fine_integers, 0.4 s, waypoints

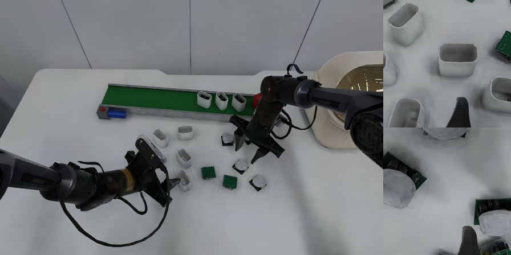R 338 -129 57, -21 19 -96, -72 -69 2, 51. L 263 94 86, 47 -59 -66, -77 -64 2, 62. Camera -13 33 677, 58 0 -82, -1 -100 0
33771,-12853,5654,-27790,11874,4064,5099,26291,9392,8650,23272,-10847,10417,6192

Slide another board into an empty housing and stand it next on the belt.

33769,-12860,5662,-27787,11874,4061,5248,24336,8640,7591,23104,-11293,10328,6274
